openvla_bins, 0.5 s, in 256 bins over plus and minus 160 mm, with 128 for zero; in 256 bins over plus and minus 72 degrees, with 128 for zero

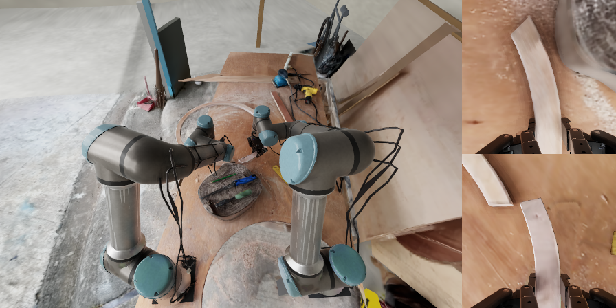R 147 -2 1118, 1 63 78, 62 60 -50, 33. L -116 43 1125, 1 63 78, -17 77 -62, 35. Camera 920, -1 -63 -78

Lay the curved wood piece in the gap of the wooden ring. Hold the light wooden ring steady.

110 119 149 128 129 129 0 128 128 128 128 128 128 1
